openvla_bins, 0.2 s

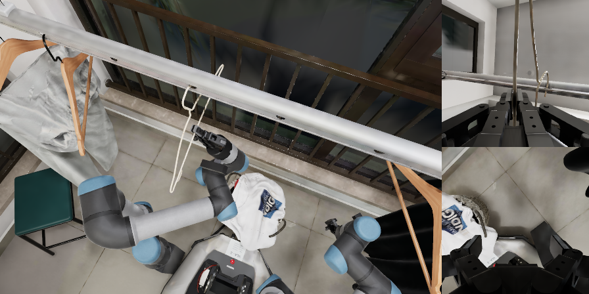R 456 371 1134, 1 42 91, 45 81 -38, 85. L -69 -48 823, -48 -37 -79, 80 18 -57, 5. Camera 1942, 0 -42 -91

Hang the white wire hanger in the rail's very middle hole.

128 128 128 128 128 128 255 124 135 121 129 129 129 0
